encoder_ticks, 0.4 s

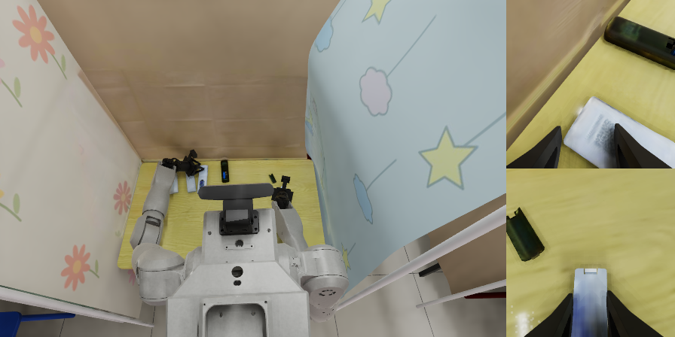R joints 10 -7 12 103 -33 -40 -37, 539 -189 16, 70 -14 -70, -25 -97 -5, 27. L joints 29 29 -23 -54 4 10 61, 711 262 22, 35 -70 -63, -86 -50 8, 42. Camera -174 -44 1372, 54 1 -84, -3 -100 -3
2156,1968,2180,3225,1675,1594,1625,27,2380,2373,1781,1437,2098,2162,2742,42

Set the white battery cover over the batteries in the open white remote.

2148,1926,2201,3258,1635,1581,1624,25,2380,2374,1778,1440,2098,2162,2748,41
